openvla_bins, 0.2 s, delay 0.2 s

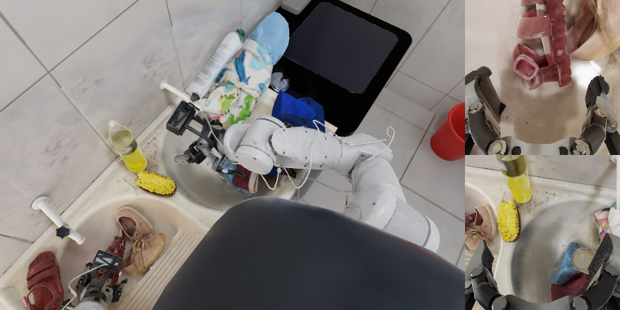R -115 -40 778, -72 -8 69, 44 -82 36, 120. L -376 357 904, -17 -18 97, 88 41 23, 102. Camera 892, 0 -41 -91

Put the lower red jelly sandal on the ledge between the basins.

128 128 128 128 128 128 255 127 128 132 128 128 128 217
